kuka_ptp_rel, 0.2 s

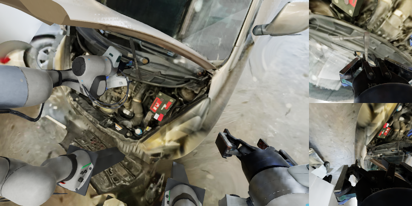R joints -3 -64 -9 -160 -3 125 -5, 345 -362 1204, 48 2 -88, 3 100 3, 87. L joints -2 22 -12 -136 -2 188 -29, 608 143 900, 47 -18 -86, -24 91 -33, 32. Camera 305 -181 1631, 17 18 -97, 26 -96 -13

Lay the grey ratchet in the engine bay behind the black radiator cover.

L: PTP_REL {A1 -0.69, A2 0.91, A3 0.52, A4 0.70, A5 -0.34, A6 0.22, A7 0.22}
L: GRIP(31.7)
